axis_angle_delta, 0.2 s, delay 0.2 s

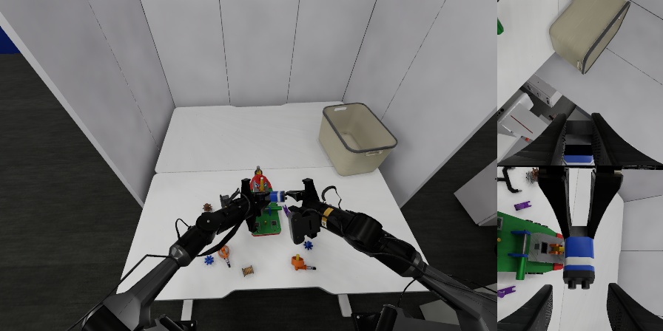R 289 -52 368, 69 48 -54, 57 10 81, 43. L 329 20 330, 59 -74 -34, 58 9 81, 20. Camera -45 70 929, 65 0 -76, -3 -100 -3

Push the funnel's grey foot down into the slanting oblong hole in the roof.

right position: 1.2 1.2 -1.0; rotation: -0.33 -0.61 -0.72 0.3; gripper: 4.4
left position: 0.0 0.0 0.0; rotation: 0.97 -0.17 -0.16 0.1; gripper: 0.0
